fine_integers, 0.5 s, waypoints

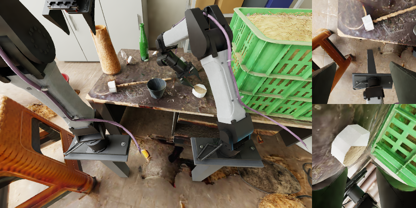R 308 -164 515, -6 -76 -65, 22 -64 73, 45. L 267 279 770, 46 2 -89, 2 -100 -1, 87. Camera -176 4 917, 65 5 -76, 5 -100 -2
30769,-16427,51516,22702,2268,-1884,4515,26748,27857,77045,-30327,-182,-7473,8700

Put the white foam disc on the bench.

30951,-14421,56448,23482,2741,-287,4596,26753,27852,77066,-30322,-175,-7489,8700
